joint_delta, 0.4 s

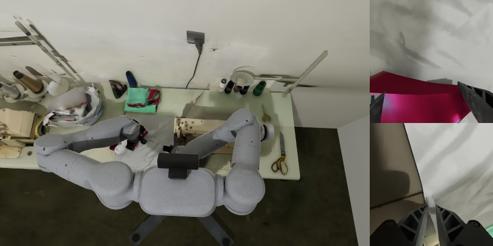R joints -22 -76 -39 -113 -40 46 48, 227 60 20, 37 27 -89, 14 93 34, 9. L joints 27 -21 18 -113 12 24 -53, 257 263 23, -1 0 -100, -91 42 1, 83. Camera -17 -23 1211, 31 2 -95, 4 -100 -1

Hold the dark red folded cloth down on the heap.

R485537505483460493514491 L499503500500501498500500
